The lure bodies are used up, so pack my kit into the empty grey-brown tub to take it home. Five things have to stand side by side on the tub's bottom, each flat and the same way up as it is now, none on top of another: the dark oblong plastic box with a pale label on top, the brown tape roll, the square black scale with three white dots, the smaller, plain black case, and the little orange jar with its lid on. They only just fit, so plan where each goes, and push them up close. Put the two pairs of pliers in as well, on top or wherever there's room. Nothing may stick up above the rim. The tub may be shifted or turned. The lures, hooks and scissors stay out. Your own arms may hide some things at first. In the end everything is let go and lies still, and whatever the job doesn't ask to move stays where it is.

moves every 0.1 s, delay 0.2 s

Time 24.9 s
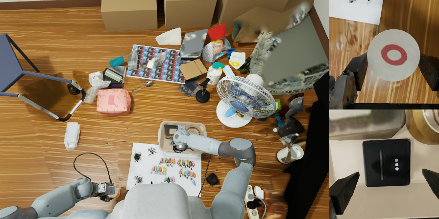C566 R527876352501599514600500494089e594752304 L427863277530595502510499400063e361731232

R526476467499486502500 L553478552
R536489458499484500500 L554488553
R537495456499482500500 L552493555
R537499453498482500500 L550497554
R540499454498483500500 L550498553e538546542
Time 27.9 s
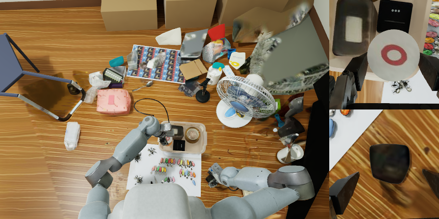C566 R579885298491599508573501569089e630732273 L505863355531595504509502400063e428782282

R499513501 L500527498
R500511501 L500524498
R500509501 L500519498
R499507501 L500515498
R499504500 L501509499e501498504
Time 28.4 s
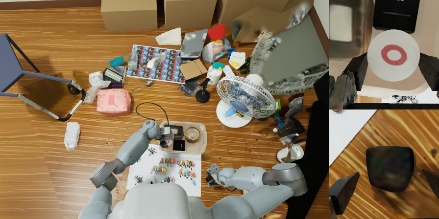C566 R579891298492599508573500568089e627736276 L505876355531595504509501400063e432784281

R499502500 L502505499e499497504
R499502500500500501460 L499503500500501500514
R498501500500500501460 L499502500500500500508
R499501500500500500460 L500501500500500500506
R499500500500500500460
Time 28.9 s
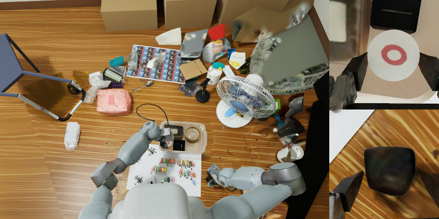C566 R579892298492599508573500568068e627737277 L505879355532595503509501400070e433783281

R499500500500500500460
R499500500500500500460
hold
R499495500 L500491499
R499490500 L499482499
R499477502500502500490 L497468498
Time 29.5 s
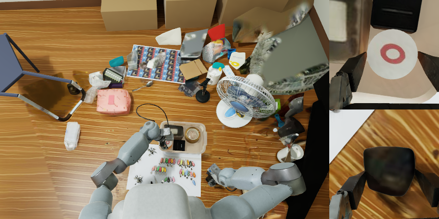C566 R579892298492599508573500568068e627736276 L505878354532595503509500400070e431783281

R499467503500503500490 L495457495501499500500
R492460513501506501490 L487465477501494499500
R486457521501509501490 L481479458501491497500
R479462532501511501490 L476494441500489497500
R476469538501512501490 L479497436500487495500e510536396
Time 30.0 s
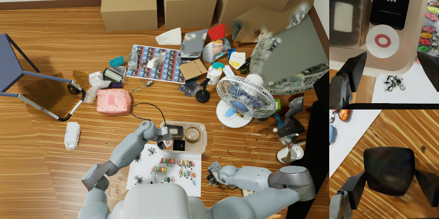C566 R578876301494599508579500561068e631730273 L497864346530595506516502401070e423785269

R474478544502513501490 L477498437500486494500
R474484546502513500490 L472499439500486496500
R475489546501513500490 L471501439500486497500
R476492547501514500490 L472501439501487497500
R477496548501514500490 L470507439501487498500
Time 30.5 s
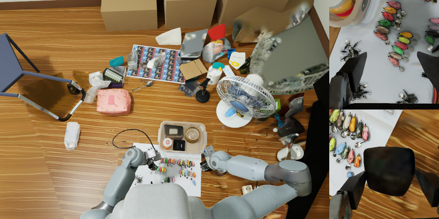C566 R565866320495599509592501540068e627730279 L485865314534593515539501408070e426794222

R476498548501514500490 L469512439500487498500e515471414
R479499546502513500490e476507532 L471520440500488498500e522466422
R480499543502512500490e476505529 L471526443500488499500
R487499534501509499490 L474530452499490500500
R489499529501508499490 L479531460499492500500
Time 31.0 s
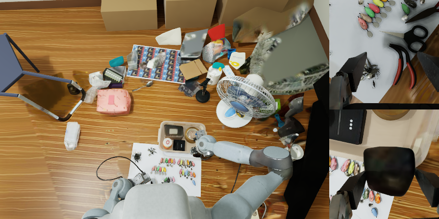C566 R552865341497599511599501516068e617736293 L472872286533591525558502418070e430783185

R493499520501506500490 L486524474499495500500e494485485
R495499513501503500490 L491517481498497500500e487491494
R500499506 L495508492
R499499503e498496504 L499503495
R501499502
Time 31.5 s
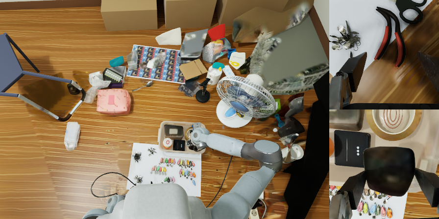C566 R548865349499599512600500508068e611738299 L466882274531591527564500423070e432775174

R501499502
hold
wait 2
R501509500 L500504501
R503518500 L500507502500501500500
R503529498 L500512503
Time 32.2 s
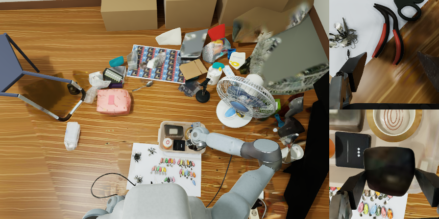C566 R548866350498599512600501508068e609738300 L466883273531591527564500423070e431775174

R503534499 L501515504500502500500e488506511
R502534498 L502515503e486506511
R503532499 L501514502
R502528499 L503512500
R502524499 L502510501
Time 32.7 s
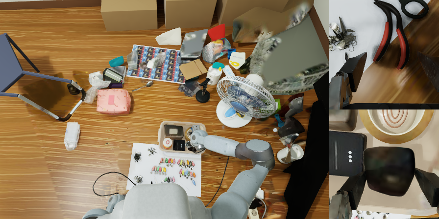C566 R548881350498599512600501508068e604744301 L466889275532591526562501422070e428777178

R502519499 L502508501e494503506
R502515500 L502507502e491502506
R501510500 L501505501
R501506499 L501502500
R500503499500499500514 L500501500500500500460
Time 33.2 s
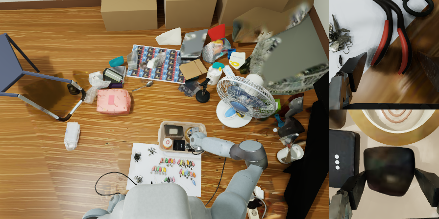C566 R549890350499599512600500507068e600749302 L468893275532591526562500422070e426778180

R500502499500499500508e497497504 L499501500500500500460
R499502499499499500506e497497504 L500501500500500500460
L500501500500500500460
L500501500500500500460e495500502
L499501500500500500460e495500502
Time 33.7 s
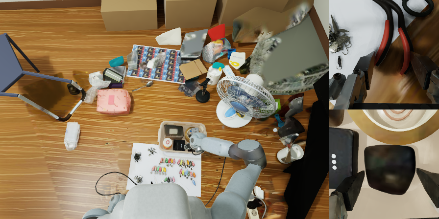C566 R549891350499599511600500509075e599749303 L468893275532591526562500422047e426779180

hold
hold
hold
R500493499 L499492500
R500486499 L500483500
R501468500 L503461507501501500490
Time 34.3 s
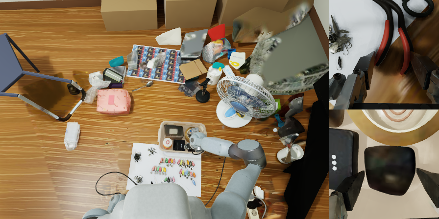C566 R548890350498599511600501509075e600748303 L467892275532591526562500422047e424778181

R500454499 L504444514501502500490
R496451496501499501500 L510443535502504499490
R494455490501497501500 L514450551502506499490
R492468469500490501460 L517463565503506499490
R490479453500484501460 L519475569503506499490e512536557
